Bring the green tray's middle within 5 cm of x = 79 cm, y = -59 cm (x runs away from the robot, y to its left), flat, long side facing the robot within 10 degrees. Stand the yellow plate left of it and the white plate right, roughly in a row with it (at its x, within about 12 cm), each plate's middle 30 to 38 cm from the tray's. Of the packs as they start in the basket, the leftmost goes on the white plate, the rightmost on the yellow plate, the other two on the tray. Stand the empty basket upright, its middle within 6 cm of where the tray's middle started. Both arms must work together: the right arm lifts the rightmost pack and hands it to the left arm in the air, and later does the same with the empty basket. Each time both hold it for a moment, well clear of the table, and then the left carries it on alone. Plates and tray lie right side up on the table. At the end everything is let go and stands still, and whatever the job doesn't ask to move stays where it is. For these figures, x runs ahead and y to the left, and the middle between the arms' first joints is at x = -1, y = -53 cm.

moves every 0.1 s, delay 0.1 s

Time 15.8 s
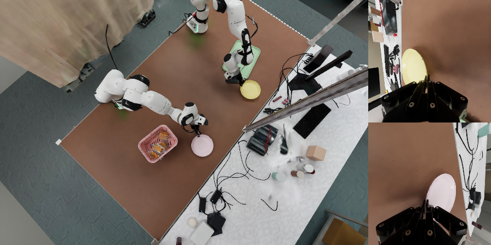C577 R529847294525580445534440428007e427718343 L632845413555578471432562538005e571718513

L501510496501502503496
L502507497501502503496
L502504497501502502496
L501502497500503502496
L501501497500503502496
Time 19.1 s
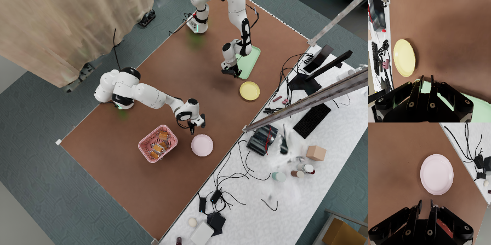C577 R512831299501589455492455411030e417704346 L620842437545586475426552544026e568702525

R474465488505527497500 L490486557500498502500
R474465488505527497500 L490486557500498502500
R475465488505527497500 L490486556500498503500
R477464487505527497500 L490486556501498503500
R478464486505527497500 L490486556501498503500
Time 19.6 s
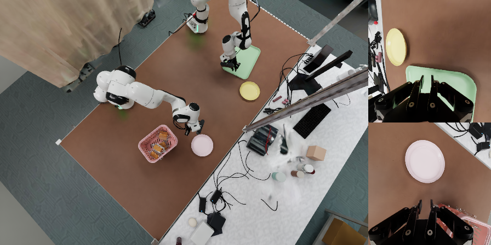C577 R503823297489594467461465415030e411700346 L616841454541588477423547544026e567696532

R478465486505527497500 L490486556
R478466486505527497500 L490486556500499502500
R476468486504527497500 L489486555500498502500
R475469486504527498500 L489487554500498503500
R472471486505528498500 L490487554500498502500
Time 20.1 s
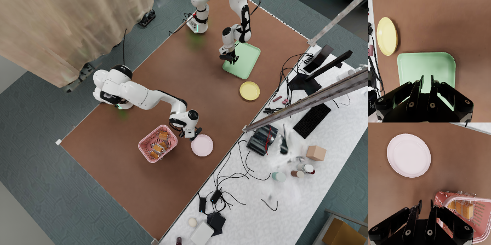C577 R494816294483597482434475429030e406697345 L613841472536591480421541546026e566691540

R471473486505528498500 L490487554500498502500
R468476485505528498500 L490487553500498502500
R465478485505528498500 L489486553500498503500
R462481486505528499500 L489486552500498503500
R459483487504528499500 L489487552500498502500
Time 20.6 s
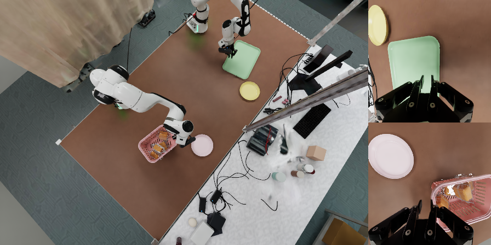C577 R485812291481598498415482451030e402694344 L609841487532593483419537546026e564687547

R456486488504527499540 L491487547501499501500
R453488490505527499540 L492487541500500501500
R450489491505528499540 L494488528
R451490491504527499540 L497488518
R462490493502520500539 L499489511
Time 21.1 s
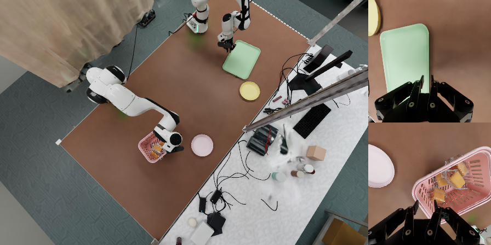C577 R469811287486598516402488483059e395691343 L606840501529595485417532545026e562684554

R467490495501518500530 L500490507
R471491496501516500521 L500491507
R473491496501515500512 L500492507
R474491495501513500500 L500492506
R479490495499511500500 L500494504
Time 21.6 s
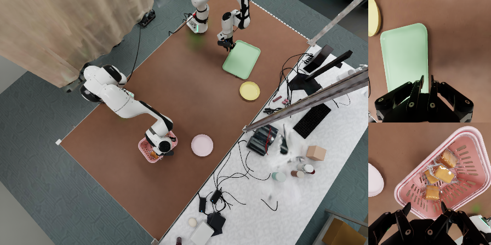C577 R460812286490597524401489501090e391690344 L606839502529594484418533547026e561683556

R482490495499509501500 L500496501
R484490495499508501500
R485490495499508500500
R484490495499508500500 L500502500
R483490494499508501500 L500502500
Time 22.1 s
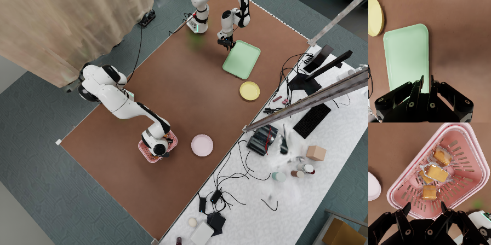C577 R456812286492596527401489508090e389689344 L606837503530594483418534545026e559683558

R484490494498508501500 L501502499
R488489495498506501500 L501502499
R491489496498504501500 L501502499
R492489496497503501500 L501502499
R493489496497503501500 L501502499
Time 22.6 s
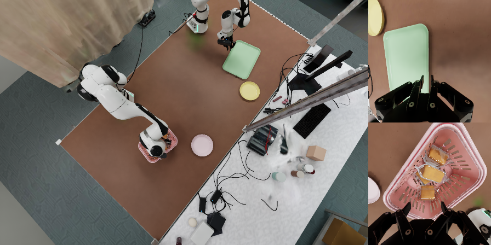C577 R454813286493596528401489512090e388688344 L606837503530594483418534545026e559683558

R493489496497503501500 L501502499
R493490496498502501500 L501502499
R494493497 L501502499
R495497498 L501502499
R497500499 L501502499
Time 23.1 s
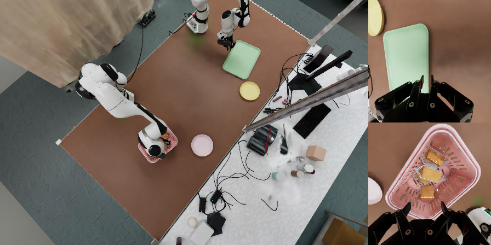C577 R452809285494596526402490516090e386687346 L606837503530594483418534545026e559683558

R498502499 L501501499
R499502499
R499502498
R500502498
R500502498
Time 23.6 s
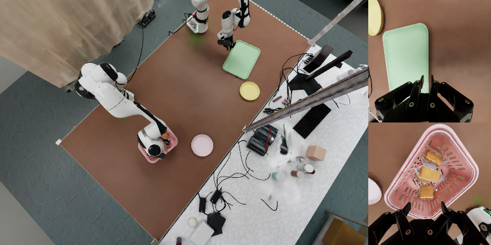C577 R452810285493596526402489515090e386687346 L606838503530594484418534545026e560683558

R501502498
R501501499
R502501499
R502501499
R502501499
R502501499
R502500498
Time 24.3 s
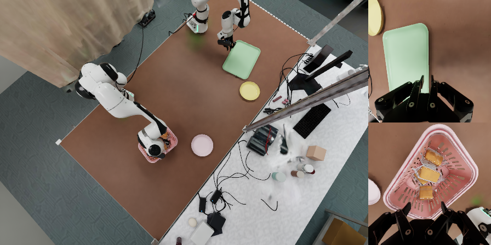C577 R451810285493596527402488515090e386687346 L606838503530594484418534545026e560683558

R502499498
R502499498
hold
hold
hold
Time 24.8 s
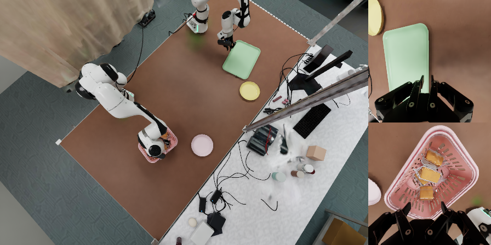C577 R452810284493596526402489515090e387687346 L606838503530594483417534545026e560683558

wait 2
R501505506495499499500 L501502500
R502510511490497498500 L501504500
R502522515488497497500 L503506500
R499531520488497497500 L504509499
R495537519491498498500 L506512499
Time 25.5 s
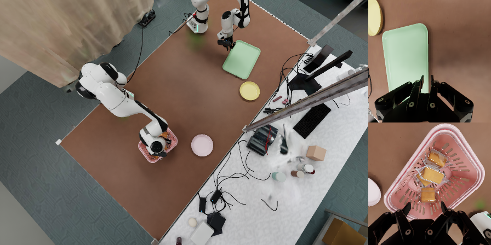C577 R454816286493598519401491513090e387687346 L606838503530594484418534545026e561683556

R492539515494499498500 L508514498
R492538511496500498500 L509516498
R494539507497500498500 L509516498
R496534505497500498500 L509516499
R498529504 L508514499
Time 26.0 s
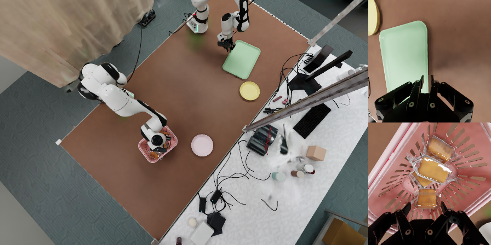C577 R452828290494599515401492512090e389688346 L607842502530594484418534546026e564685553

R498524503 L508513500
R498521503 L508512500
R498521503 L507511500
R498521503 L507510500
R498516503 L506508501
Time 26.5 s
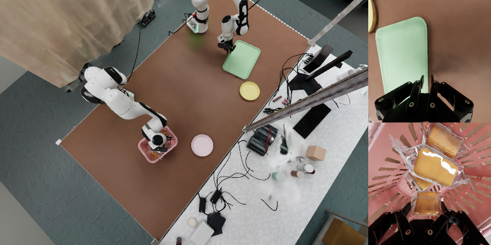C577 R452837291494599515401492512090e392691342 L609846501530594484418534546026e567688549

R497515502 L506507501
R497513502 L505507501
R497512502 L505506501
R497510502 L505505502
R497510502 L505505502
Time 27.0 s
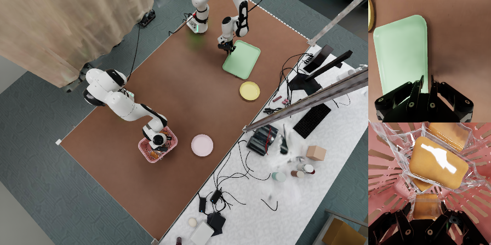C577 R452842292494599515401492512090e394693339 L609848501530594484418534546026e569689547

R497510501 L505505502
R497510501 L505505502
R496510501 L504505502
R496508501 L504504502
R496505501 L504503503
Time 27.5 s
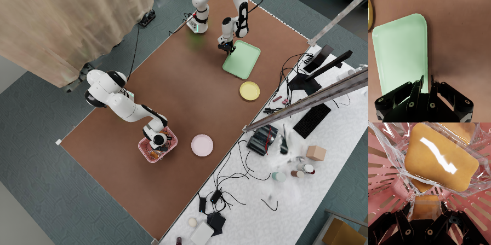C577 R452845293494599515401492512090e395694338 L610849501530594484418534546026e570690547

R496503500 L504502503
R497501500 L504502503
R497501500 L503501502
R497501500 L501501501
R496501501
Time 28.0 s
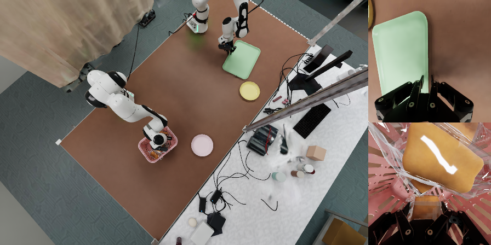C577 R452846293495599514401493512090e395694338 L611849501530594484418534545026e571690547

R496500501
R497498500
R498496500
R499496500
R499496500
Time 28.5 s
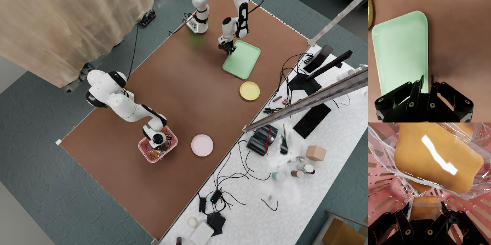C577 R452846293495599513401494513090e395694338 L611850501530594484418534545026e571690547

R499498501
hold
hold
hold
hold
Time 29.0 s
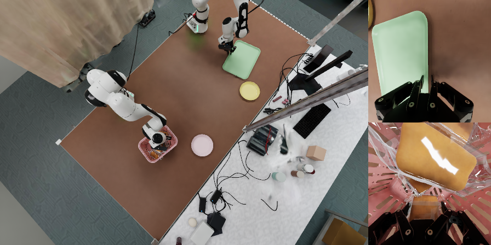C577 R451845293495599513401494513090e395693339 L611850501530594484418534545026e571690547

hold
R501500500501500501460 L500499500500500500474
R501500500501500501460 L500499500500500500474
R501500500501500501460 L500499500500500500478
R500500499501500501460 L499500501500500500488
R501492498501500501460 L501492500499500497491
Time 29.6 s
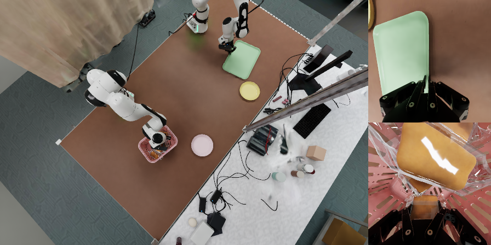C577 R451845293495599513401494513070e394693339 L611849501530594483418535545010e571690547

R501485497501500501460 L505483498497500494491
R502469495500500500460 L510472495495500490491
R502456493 L514462493493500487491
R502442492 L516455493492500484491
R502433492 L517452494491499483492
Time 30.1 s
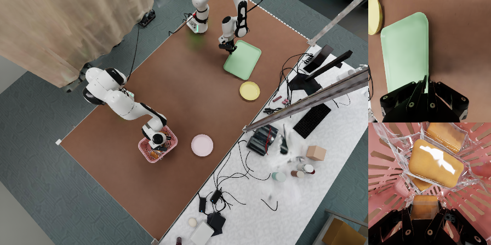C577 R452838292494599513401492512070e392691342 L613845499535591480420541544008e568688549

R502434493 L515456496492499484494
R502439494 L513461498493499486495
R501449495 L512467499494499488495
R502458496 L510476501496499491495
R502466497 L508482501497498493495
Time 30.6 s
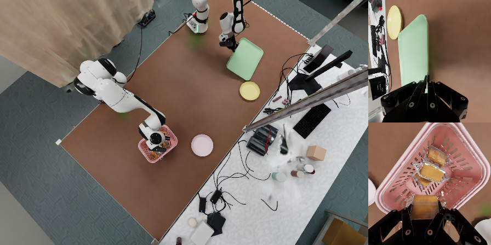C577 R452815288494599512401492512070e385685352 L617833496547584473427554541006e560683556

R503472497 L506487502498498494495
R503477498 L505489501498499495495
R503481498 L505490501498499495495
R503486499 L505490501498499495495
R504488499 L504490501498499496495
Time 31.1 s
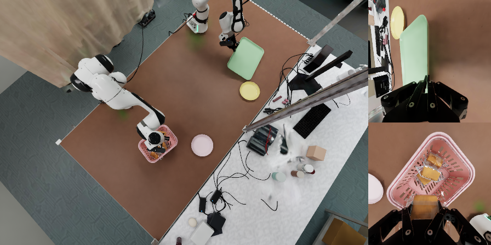C577 R452807287493599512401492513070e382683355 L618832496549582472428557540005e558683557

R504488499 L502492501
R504487499 L501495501
R504486499 L501498501
R504486499
R504489499 L500502499
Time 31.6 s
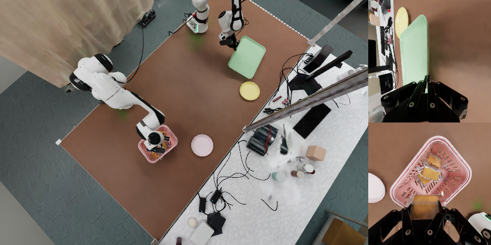C577 R452803287493599512401492513070e381683356 L619829497552581471429559539005e556682559

R503492500 L500503499
R503495500 L500503499
R503496500 L500503499
R503496500 L500503499
R504496500 L500503499
R504497500 L500503499
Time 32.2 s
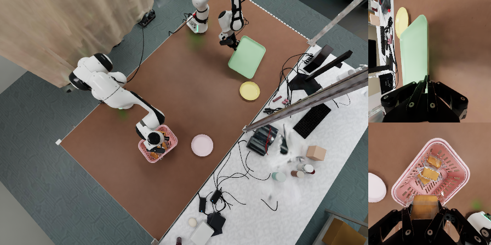C577 R452802287493599512401492513070e381683356 L619829497552581471429559539005e556682559

R504498501 L500503499
R503499501 L500502499
R502500502 L500502499
L501501498
L501500498
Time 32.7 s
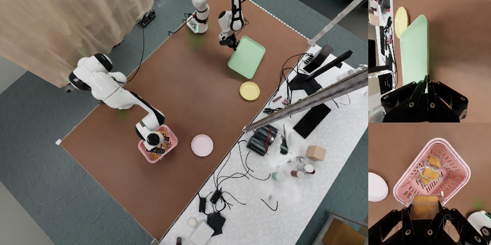C577 R453801287495599513401493513070e381683356 L618830497552581472429559539005e557682559

L501500498
L501500498
hold
hold
hold
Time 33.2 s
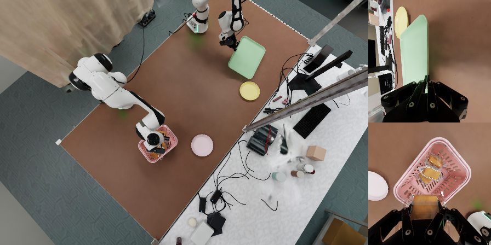C577 R453801287495599513401493512070e381683356 L619830497552581472429559539005e557682558

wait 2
R509501498498499500490 L496500491
R518501496496497499490 L493500482
R531501493493494498490 L489501470500501500495
R542502488491492497490 L486502461
R548503485489491497490 L485503457501503499495
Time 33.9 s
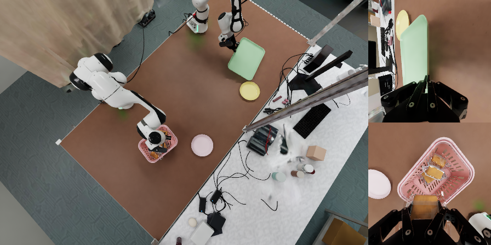C577 R459800288497599510400496509070e382683356 L616830490551581470429559538005e557683556

R549505483488490498490 L484504456502503499495
R550505482487491498490 L485504456502503499495
R550505482487491498490 L486504457502502499495
R551505482487492498490 L487504457502502499495
R552505482487493498490 L487505457502502499495
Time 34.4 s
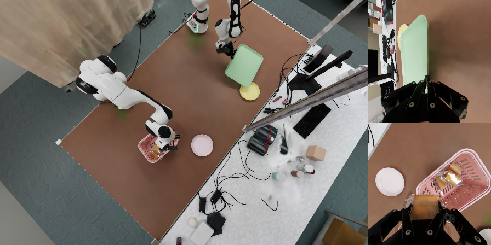C577 R474800285501600499400501496070e387685353 L610830474551580468430560539005e558684551

R553506483487493497490 L487505457503503499495
R554508483486493497490 L487505457503503499495
R553511483486492496490 L487505457503503499495
R553514484486492496490 L487505457502502499495
R553517485486491496490 L487505457502502499495
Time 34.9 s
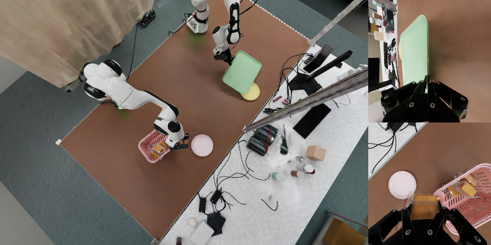C577 R493802280506599485402504482070e395690349 L604830456550580467432560541005e560688542

R553519485486491496490 L488505457502502499495
R552521486486491495490 L488505457503502499495
R552524486486491495490 L488505457503502499495
R550527486485491495490 L488506456503502499495
R549529487485490495490 L488506456503503498495
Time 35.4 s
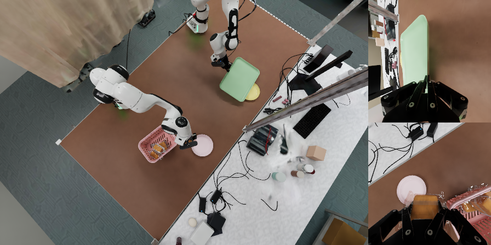C577 R508809277514595472405504469070e404696344 L598831439550579465432561542005e561692535

R548531489486490495490 L488506456503503498495
R547532490486490494490 L488506456503502499495
R547532491486490494490 L488506456503502499495
R547533491486489494490 L489506456503502499495
R547533493486489494490 L489507456503502499495
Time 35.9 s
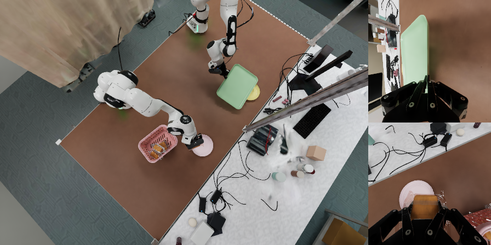C577 R521820273522589460410503456070e414705341 L592831422550579464434562543005e562698527

R548534493486489494490 L489507456503502499495
R546536495487489494490 L489507456503502498495
R544537496488489494490 L489507456503502498495
R538538498490491495490 L488507456503502499495
R533537499492492495490 L488507455503503499495
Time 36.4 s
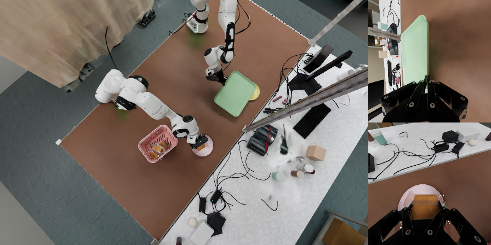C577 R532833270531582451416500446070e425716341 L586832406550578462435562544005e562706518

R527533501494494496490 L489507455503503499495
R522528503496495496490 L489508455503502499495
R518517504497496496490 L489508455503502499495
R515509505497496497490 L488508455503502498495
R513502505497497497490 L488508454503503498495
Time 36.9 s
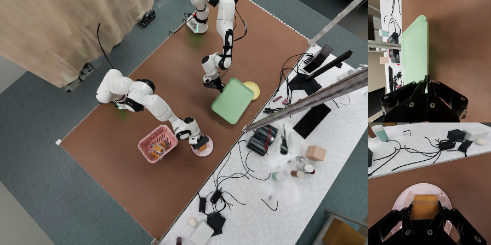C577 R536843269533580450417499444070e432725342 L581832389549578460437563545005e561715510

R512500506498497497490 L488509454503503498495
R511500508498497497490 L488509454503502499495
R510501508499497497490 L489509453503502499495
R508502507 L489510453504502499495
R505502504 L488512453504503499495
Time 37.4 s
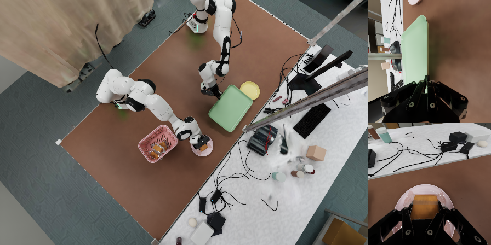C577 R538843270536578449418500442070e433727343 L575832373549577459438564546005e558727503

R503501501 L489520458505503500495
L491526464505502501495
L495527472505502502495
L498527480505502502495
L500525487505502502495
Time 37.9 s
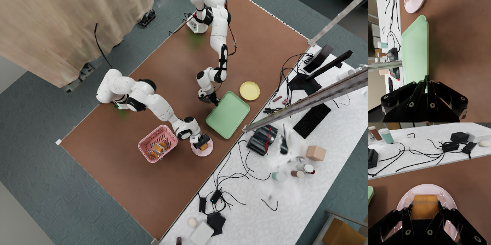C577 R539843271537578449419501442070e433728343 L571838361547579460438561549005e555742497

L501522491505502502495
L499520494505501502495
L498516497505501501495
L498516500505502501495
L497516501505502501495
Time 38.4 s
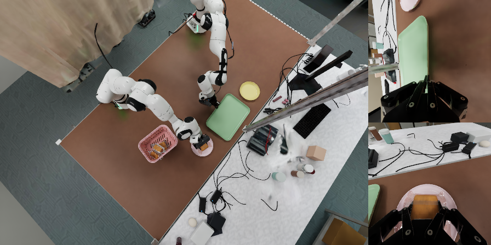C577 R539843271537578449419501442070e433728343 L571842358545580461437560549005e554750495

L497517502505502502495
L498518503505502502495
L498517503505502502495
L498515504505502501495
L497512504504502501496
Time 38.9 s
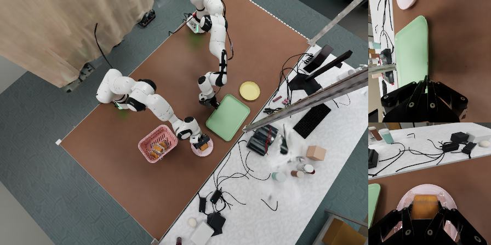C577 R539843271537578449419501442070e433728343 L571846358544581462436558550005e553753495

L497509504504502501496
L497508504504502501496
L497508503504502501496
L497508504504502501496
L497507503504502500496
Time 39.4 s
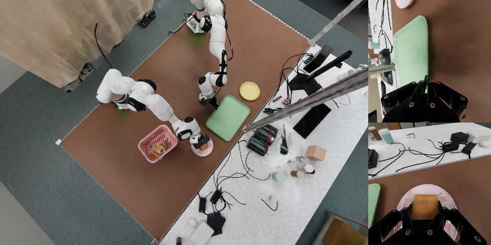C577 R539843270537578449419501442070e433728343 L571847358543582463435557551005e553754494

L497506503503501500496
L498503502
L500501501
hold
hold
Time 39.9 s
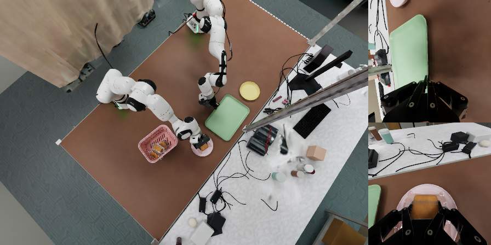C577 R539843271537578449419501442070e433728343 L570848359543583465436555553005e553756494

hold
hold
R499499501500500501520 L501499500500500499519
R499499501500500501520 L500499501500500499519
R499499500499500501520 L499499501500500499517
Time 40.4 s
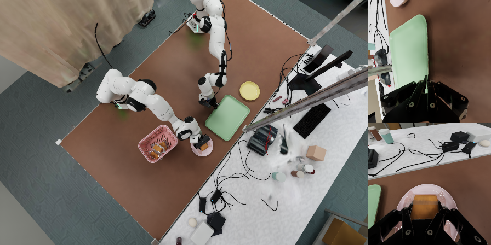C577 R539843271537578450419501442077e433727343 L570848359543583465436555553016e553755494

R498499500499500501512 L499498501499500500507
R496490503 L494491506
R494482506 L490485510
R488468511 L484475518
R482457516 L480465524498500502500
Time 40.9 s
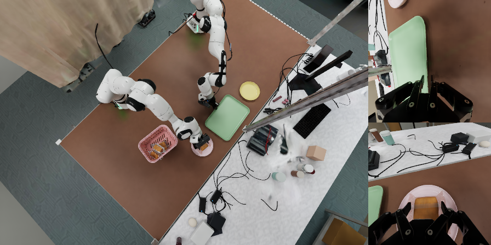C577 R540840271538577449419502442089e431724343 L568847359542584465437555554024e553752495

R473454516500498503500 L485459533497500505500
R466456515501497505500 L492457541497501509500
R457464511502496506500 L500460549497502513540
R452472507504495507500 L504463555497502516540
R448478504505494507500 L503465559497502517540
